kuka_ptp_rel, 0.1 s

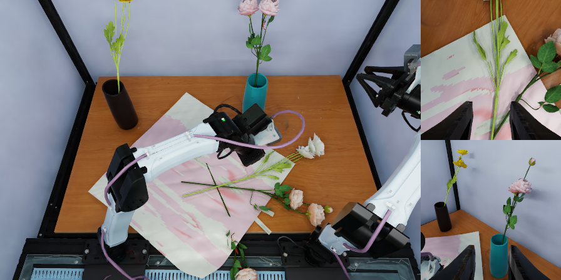R joints -42 79 105 -66 -82 -38, 291 -336 494, 73 68 -9, 68 -73 -1, 26. L joints -59 115 109 -54 1 8, 263 -123 192, 24 -42 -87, -91 -42 -5, 29. Camera -173 -5 959, 53 2 -85, 2 -100 -2

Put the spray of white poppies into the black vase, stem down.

L: PTP_REL {A1 -1.29, A2 2.32, A3 3.06, A4 -3.79, A5 0.22, A6 -0.15}
L: GRIP(30.0)
